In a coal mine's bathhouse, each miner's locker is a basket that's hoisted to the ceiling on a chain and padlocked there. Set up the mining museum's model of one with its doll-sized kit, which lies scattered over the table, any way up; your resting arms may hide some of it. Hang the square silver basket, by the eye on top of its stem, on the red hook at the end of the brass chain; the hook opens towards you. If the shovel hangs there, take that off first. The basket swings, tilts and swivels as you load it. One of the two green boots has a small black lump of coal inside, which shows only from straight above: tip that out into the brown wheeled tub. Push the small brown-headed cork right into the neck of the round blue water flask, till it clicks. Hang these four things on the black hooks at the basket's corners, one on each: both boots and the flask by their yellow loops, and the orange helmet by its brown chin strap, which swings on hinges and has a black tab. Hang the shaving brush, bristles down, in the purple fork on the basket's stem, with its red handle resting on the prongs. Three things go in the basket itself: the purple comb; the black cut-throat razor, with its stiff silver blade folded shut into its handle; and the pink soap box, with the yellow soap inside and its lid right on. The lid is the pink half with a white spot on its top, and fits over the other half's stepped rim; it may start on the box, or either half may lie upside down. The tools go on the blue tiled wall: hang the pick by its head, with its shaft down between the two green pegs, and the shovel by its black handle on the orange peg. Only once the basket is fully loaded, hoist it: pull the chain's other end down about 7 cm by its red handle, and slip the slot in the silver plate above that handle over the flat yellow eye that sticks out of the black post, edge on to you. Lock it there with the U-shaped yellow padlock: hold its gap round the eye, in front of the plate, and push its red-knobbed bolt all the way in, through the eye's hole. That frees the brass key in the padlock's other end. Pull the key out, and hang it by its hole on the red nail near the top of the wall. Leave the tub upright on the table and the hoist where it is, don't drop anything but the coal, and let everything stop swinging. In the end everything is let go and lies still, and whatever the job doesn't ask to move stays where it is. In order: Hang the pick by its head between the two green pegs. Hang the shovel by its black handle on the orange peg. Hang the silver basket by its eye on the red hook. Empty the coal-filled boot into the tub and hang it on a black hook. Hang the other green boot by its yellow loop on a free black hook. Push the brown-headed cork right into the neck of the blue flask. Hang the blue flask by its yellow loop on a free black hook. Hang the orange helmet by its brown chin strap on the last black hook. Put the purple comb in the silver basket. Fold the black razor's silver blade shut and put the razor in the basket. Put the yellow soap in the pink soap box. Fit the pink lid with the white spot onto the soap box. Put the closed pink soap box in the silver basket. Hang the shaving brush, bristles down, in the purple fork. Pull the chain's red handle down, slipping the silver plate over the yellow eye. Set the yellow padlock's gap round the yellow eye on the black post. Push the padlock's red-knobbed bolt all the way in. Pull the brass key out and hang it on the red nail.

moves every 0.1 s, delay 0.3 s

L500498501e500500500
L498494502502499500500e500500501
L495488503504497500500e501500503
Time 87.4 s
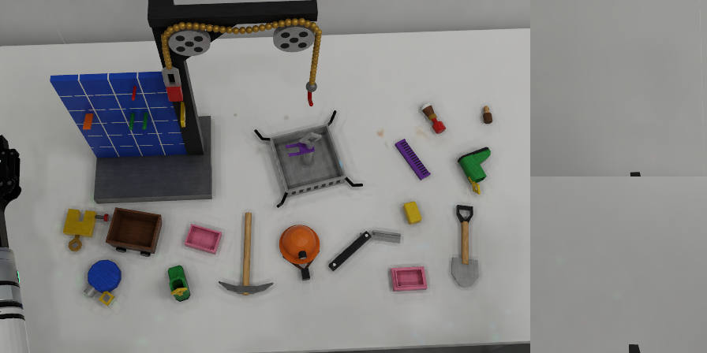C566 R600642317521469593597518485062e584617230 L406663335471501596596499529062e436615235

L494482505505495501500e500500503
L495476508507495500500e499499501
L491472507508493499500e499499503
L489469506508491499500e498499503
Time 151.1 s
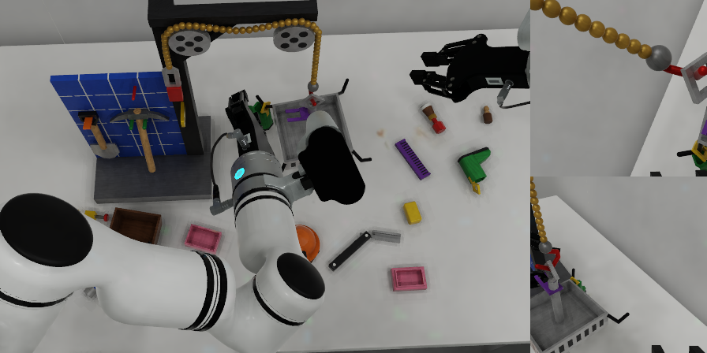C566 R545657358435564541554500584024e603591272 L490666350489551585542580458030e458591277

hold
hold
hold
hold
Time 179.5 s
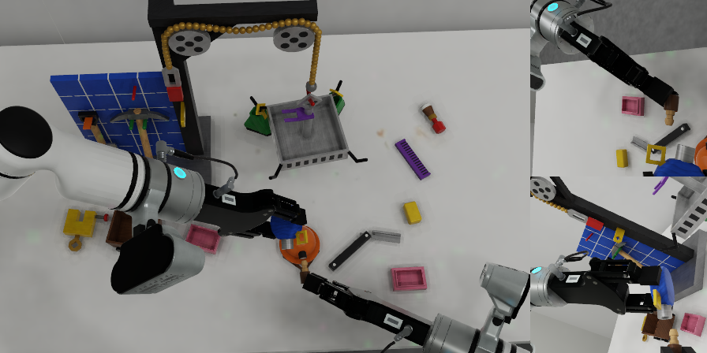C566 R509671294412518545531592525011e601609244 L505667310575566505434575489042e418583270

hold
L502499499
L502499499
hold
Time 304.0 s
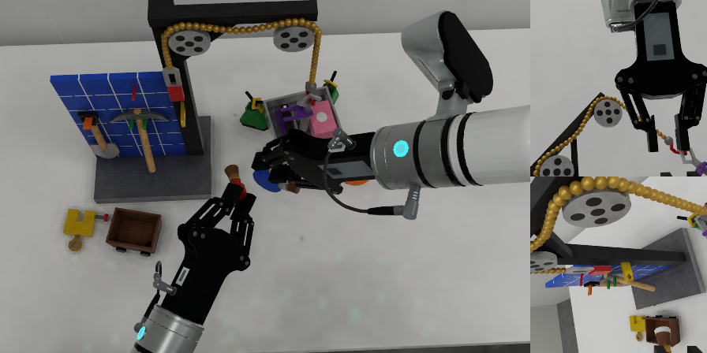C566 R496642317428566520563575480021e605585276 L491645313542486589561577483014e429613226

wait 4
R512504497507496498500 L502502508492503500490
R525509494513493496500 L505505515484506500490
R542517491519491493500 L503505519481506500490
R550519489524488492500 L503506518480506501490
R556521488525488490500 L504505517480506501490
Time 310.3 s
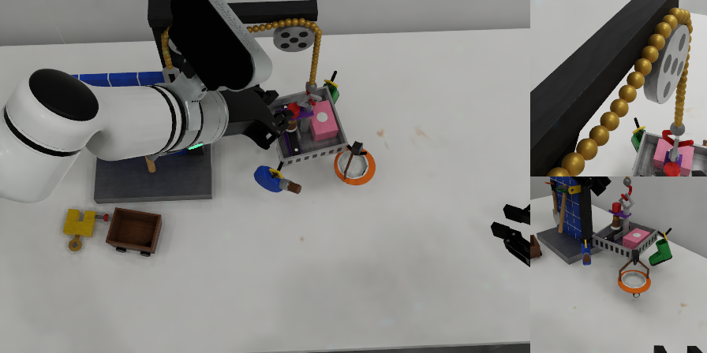C566 R565663310438558552564500577021e630567249 L499648339547573549564510424026e426551283

L473495492500476498500
L473496492501477497500
L475496492502477496500
L474498493503477496500
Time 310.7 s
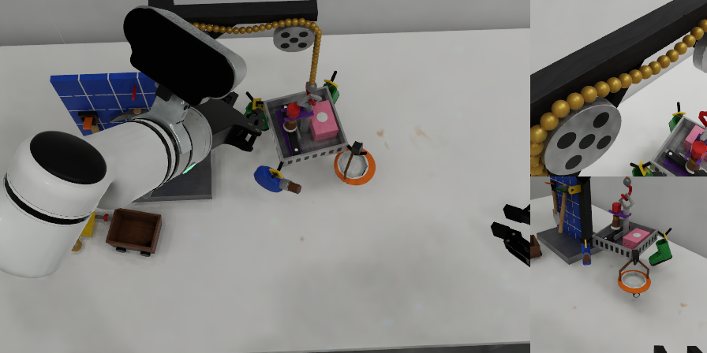C566 R565663310438558552564500577021e630567249 L489645337532572561584508447027e423552281

L475499495503478496500
L476501497504479495500
L476502498505480495500
L487503497502489497500
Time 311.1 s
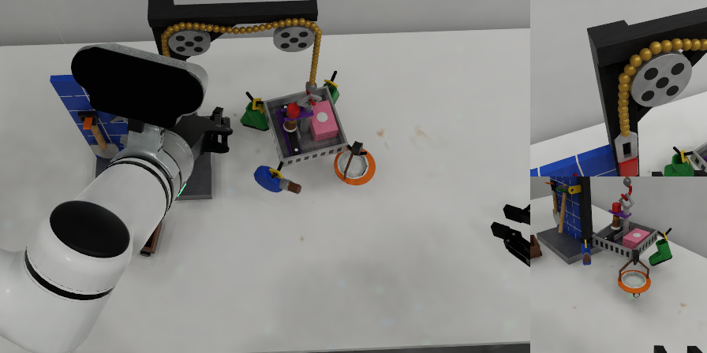C566 R565663310438558552564500577021e630567249 L478643335513568572598504479027e423560281

L498502498500497499500
hold
hold
hold
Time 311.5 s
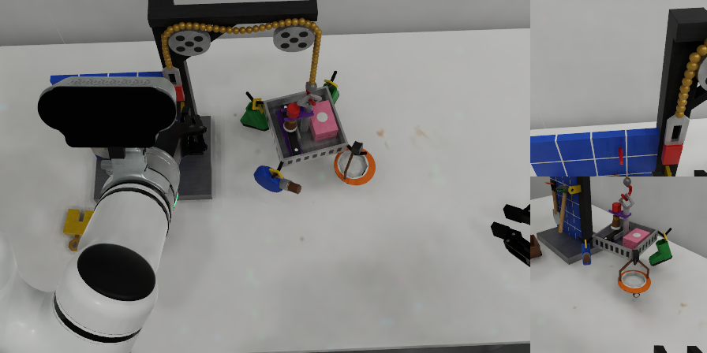C566 R565663310438558552564500577021e630567249 L471643334500564577600500500027e424569280

hold
L500503507500496500500
L501505513500494501500
L503503510500496501500
L503504507500498500500
L501505508500498500500
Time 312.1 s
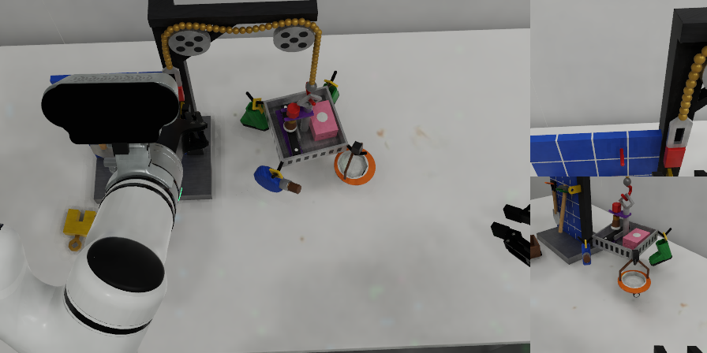C566 R565663310438558552564500577021e630567249 L470644336497564577600500504027e425569281

L501505507
L502503504
L501503504
L501504505
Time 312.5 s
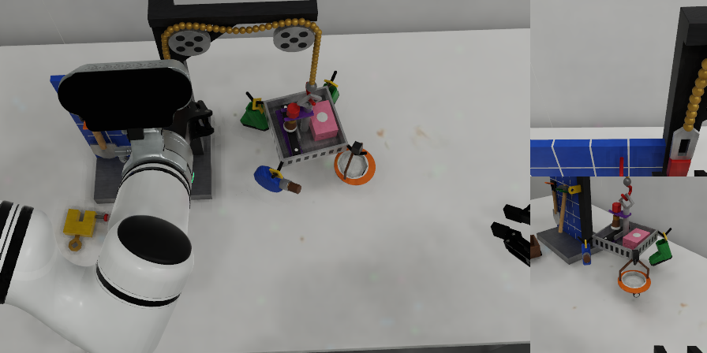C566 R565663310438558552564500577021e630567249 L471645340494564576600500508027e429571282

L500505506
L500504504
L500502502
hold
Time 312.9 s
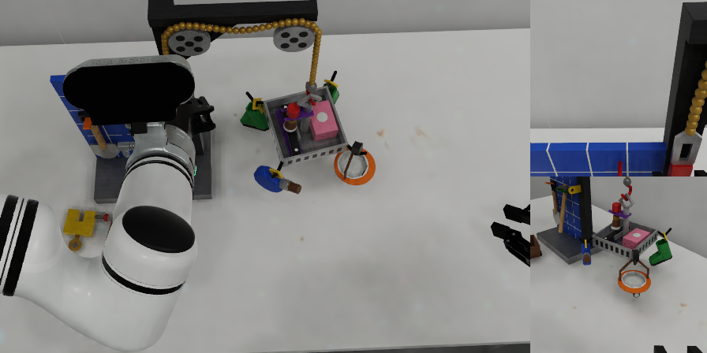C566 R565663310438558552564500577021e630567249 L471647342494564576600500508027e429571282

L500501500500500500479
L500501500500500500479
L500501500500500500487
L500501500500500500492
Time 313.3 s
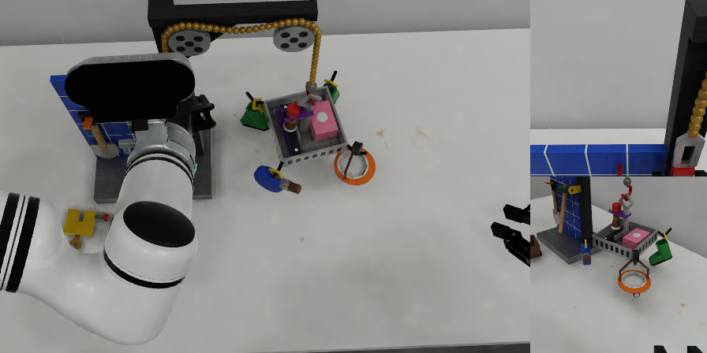C566 R565663310438558552564500577021e630567249 L471647343494564576600500508023e429572282

L500501500500500500492
L500500500500500500492
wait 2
L500501496
L501502491
L501504488500502500490
L502504488
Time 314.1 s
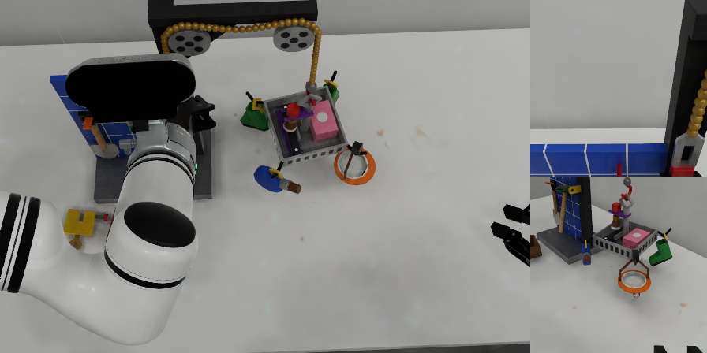C566 R565663310438558552564500577021e630567249 L471648342494564577600500508015e429572281

L500505487
L501506486499502500490
L501508486
L500508487
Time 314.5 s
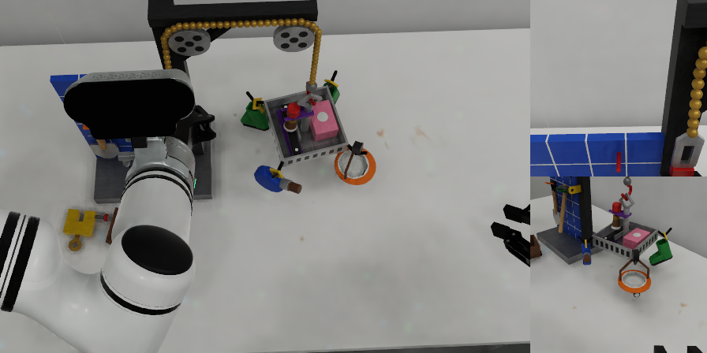C566 R565663310438558552564500577021e630567249 L471648339495563578600500506015e429574281

L501509490
L502511493
L501515495
L501517496
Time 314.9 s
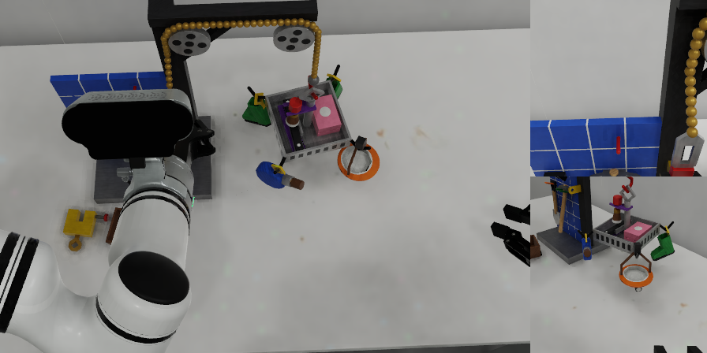C566 R565663310438558552564500577021e630567249 L471649336496562578600500505015e428576280

L501518495
L501517495
L501517495
L501517496
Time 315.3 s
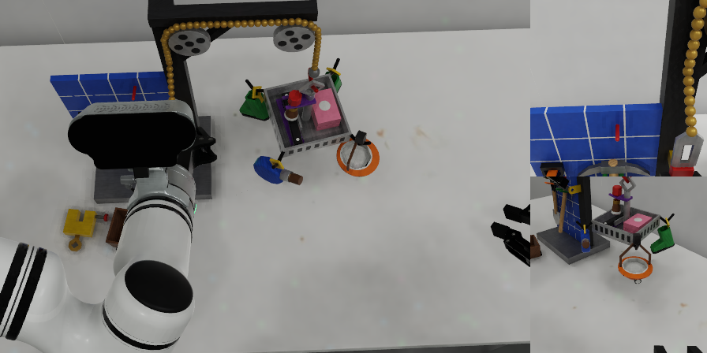C566 R565663310438558552564500577021e630567249 L471653336496562578600501505015e429578279

L502516496
L502514496
L502513497
L501514497
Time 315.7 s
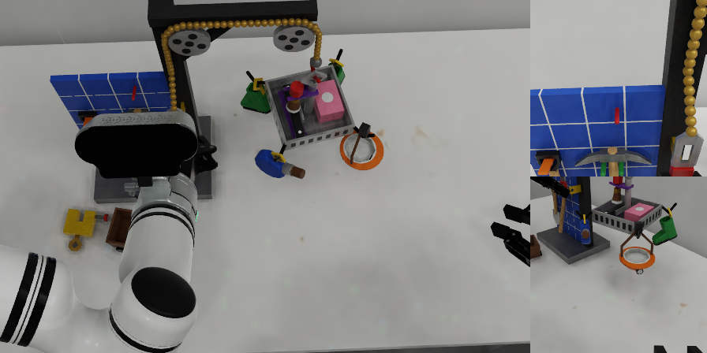C566 R565663310438558552564500577021e630567249 L471658336496562578600501505015e429581278

L501513497
L501512496
L502510497
L501510497
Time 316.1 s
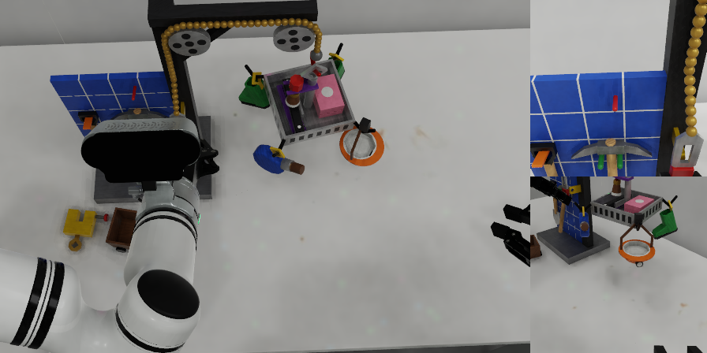C566 R565663310438558552564500577021e630567249 L471662336496563578600501505015e430584277

L501511497
L501510497
L502507496
L501504496
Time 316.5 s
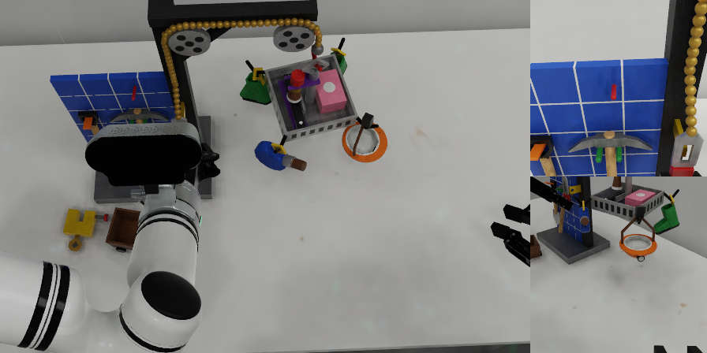C566 R565663310438558552564500577021e630567249 L471664337496563578600501505015e431585276

L501504496
L501503496
L501503497
L500503497
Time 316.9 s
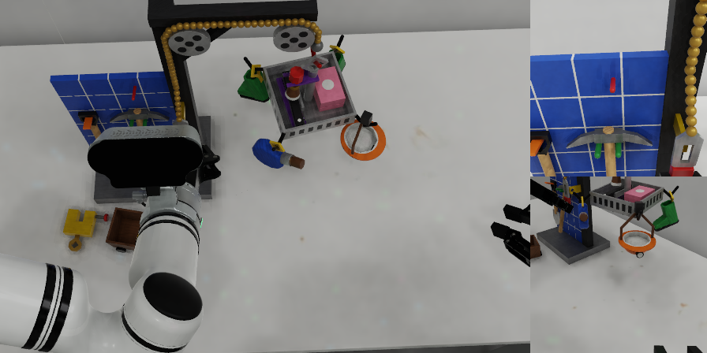C566 R565663310438558552564500577021e630567249 L471666337496563578600501505015e431586276

L500503497
L500502498
L500502498
L500502498
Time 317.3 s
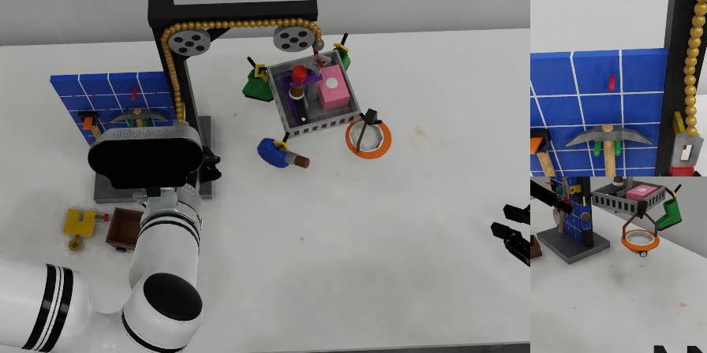C566 R565663310438558552564500577021e630567249 L471666337496563577600500505015e431586276

L500502498
L500502498
L500502498
L500502498
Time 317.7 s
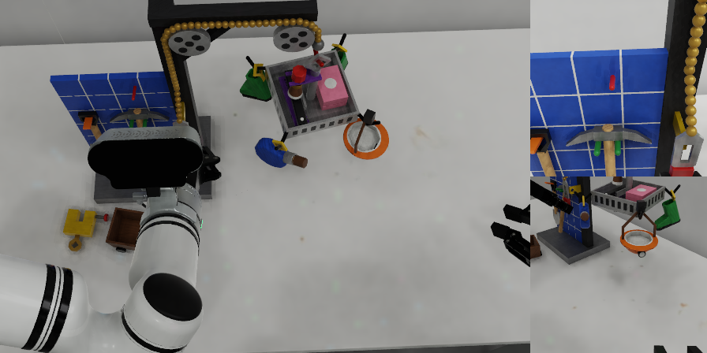C566 R565663310438558552564500577021e630567249 L471666336496563577600500505015e431586276

L500502498
L500502498
L500502498
L500502501499502500490
L500502503
L500502505500502501490
L500501507501502501490
L500500505
L500499503
L500498502
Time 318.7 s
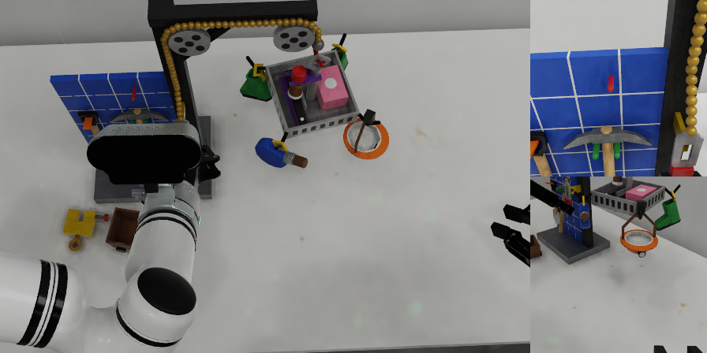C566 R565663310438558552564500577021e630567249 L471667338498564577600501502015e430585276

L500498502
L500498502
hold
hold
hold
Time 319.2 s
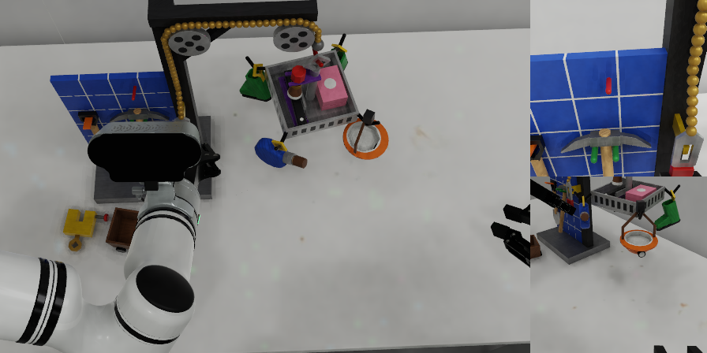C566 R565663310438558552564500577021e630567249 L472667338498563577600501501015e430585276

hold
hold
hold
hold
hold
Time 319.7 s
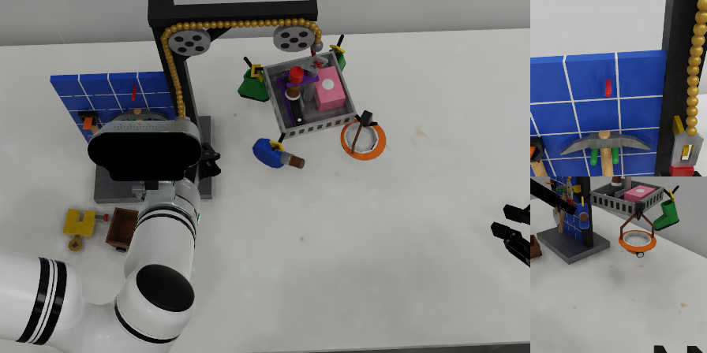C566 R565663310438558552564500577021e630567249 L472667338498563577600501501015e430585276

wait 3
L500500503
L500500506
L500500507
L500500506
L500500504
L500501504
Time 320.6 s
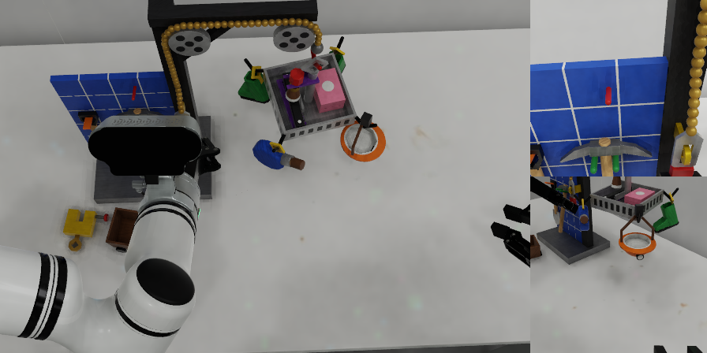C566 R565663310438558552564500577021e630567249 L472666341498563578600501501015e430584276

L500501505
L500500504500500499490
L500498503
L499499502
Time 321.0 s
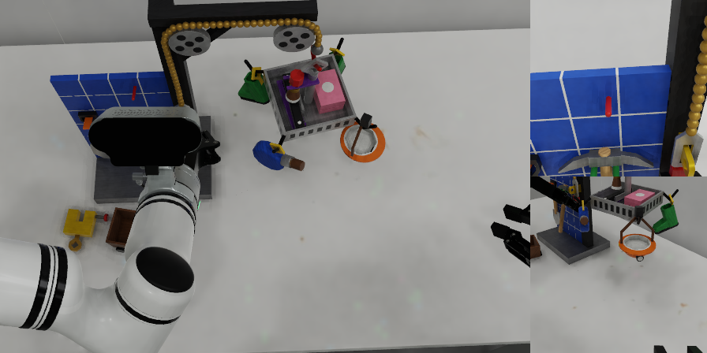C566 R565663310438558552564500577021e630567249 L471666342498563578600501501015e430584277

hold
hold
hold
hold
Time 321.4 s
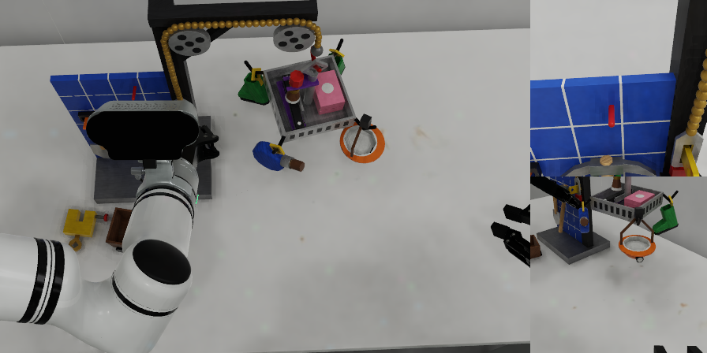C566 R565663310438558552564500577021e630567249 L471666344499563578600500501015e430583277

hold
L500500499500500500514
L500500499500500500510
L500500500500500500507
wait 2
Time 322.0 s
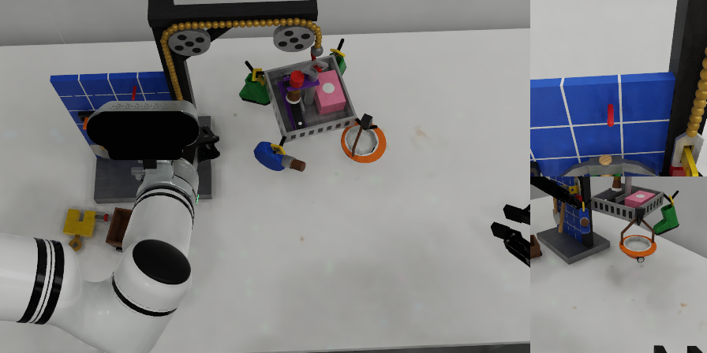C566 R565663310438558552564500577021e630567249 L471666343499563578600500501021e430583277

hold
L500494494
L500489488
L500487485
L499486484
L499486484
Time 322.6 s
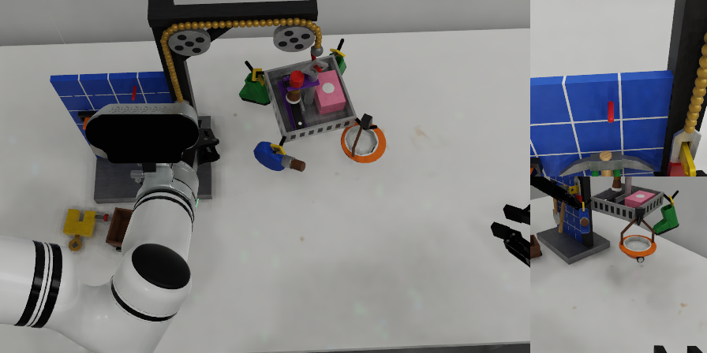C566 R565663310438558552564500577021e630567249 L472665342499563578600500501025e430583277

L499486485
L499492492
L499497498
hold
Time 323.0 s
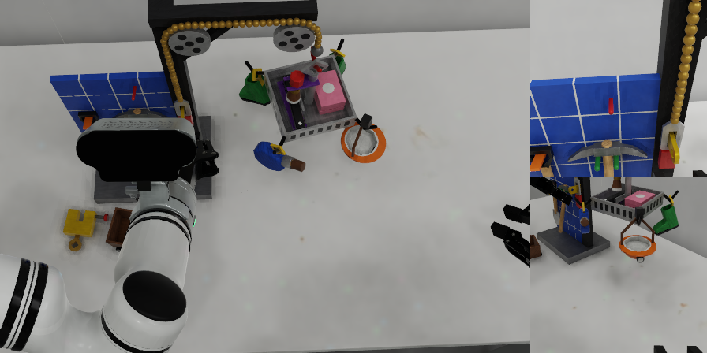C566 R565663310438558552564500577021e630567249 L472659335499563578600500501025e428582277

hold
hold
hold
L493508496496494496520
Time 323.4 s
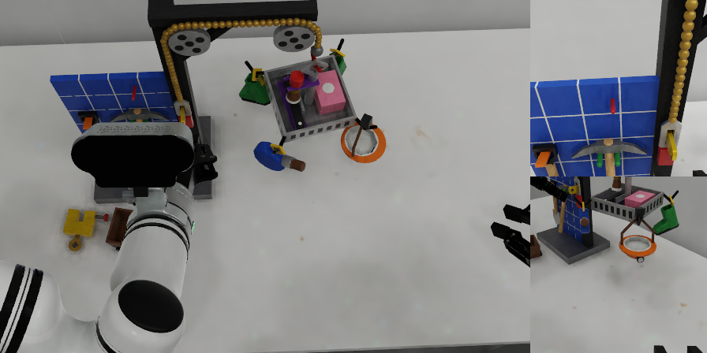C566 R565663310438558552564500577021e630567249 L472658334499563578600500501025e427582276

L486516490491488491520
L480521487487482488513
L478520488486480487500
L478518490486479488500
L478517491486478489500
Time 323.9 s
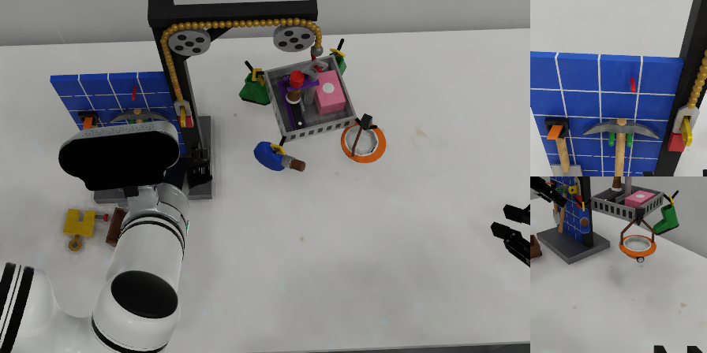C566 R565663310438558552564500577021e630567249 L469662331496569572599492513043e425582275

L480514492487476490500
L480513492487475491500
L480513493487475492500
L480513493487475493500
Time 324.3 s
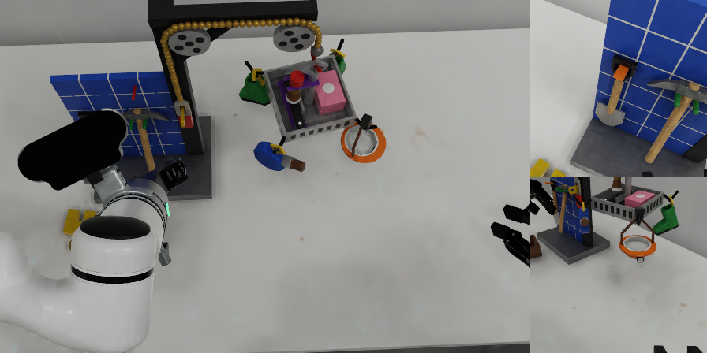C566 R565663310438558552564500577021e630567249 L461669327490582556587480545043e421582273

L482512493488474494500
L483511494488474495500
L484512493488473496500
L483512493489473498500
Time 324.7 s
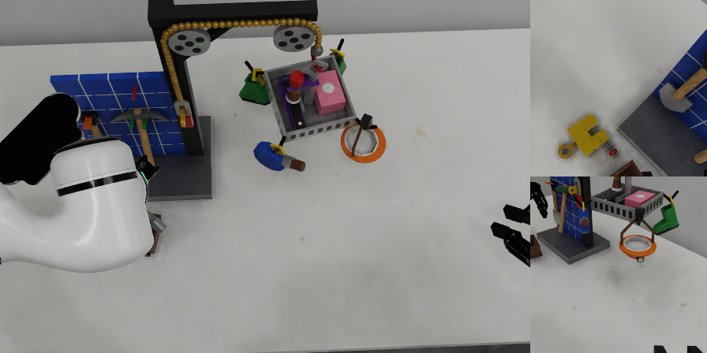C566 R565663310438558552564500577021e630567249 L451674323484593533559483579043e422582273

L485512492489473499500
L486511493489473500500
L493506496494484500500
L501502498498496500500
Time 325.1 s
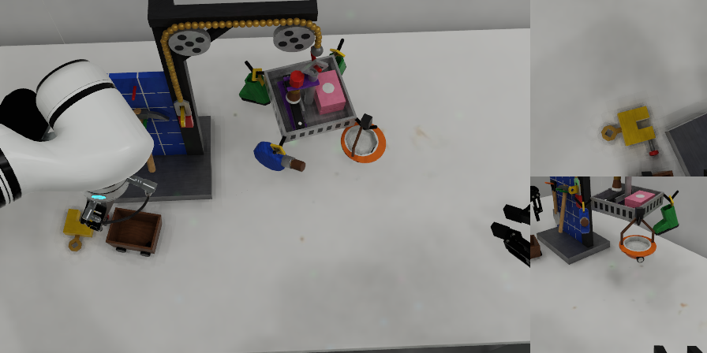C566 R565663310438558552564500577021e630567249 L445678321480597513528493596043e426583275

L503501499
hold
hold
hold
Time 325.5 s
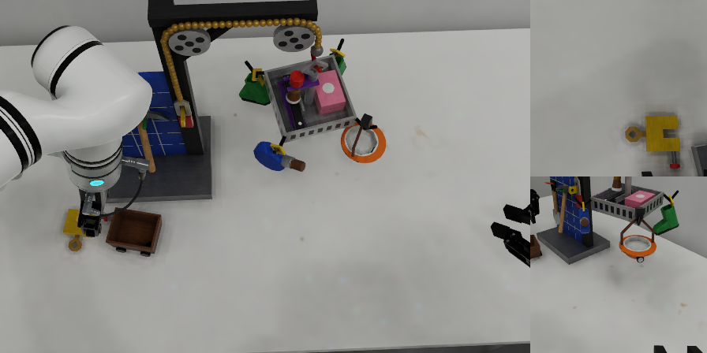C566 R565663310438558552564500577021e630567249 L442680319478598502510500599043e431584277

L496510501
L491519502
L489523500
L492520500
L495515500
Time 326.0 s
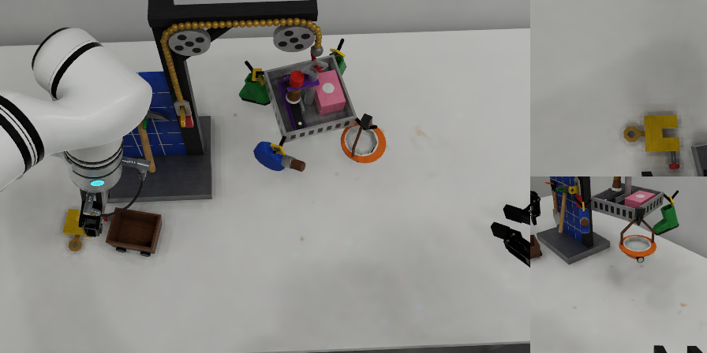C566 R565663310438558552564500577021e630567249 L441683320479598502511500599043e432585277

L496512500
L497511499
L497510499
L499506499
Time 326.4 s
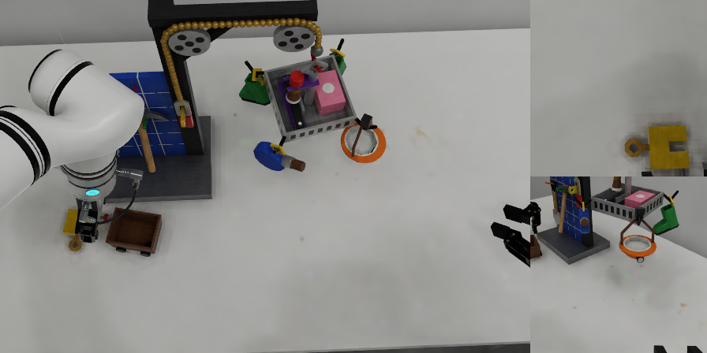C566 R565663310438558552564500577021e630567249 L438690320479598502510500599043e435588276

L498505500
L498507501
L498508500
L500507500
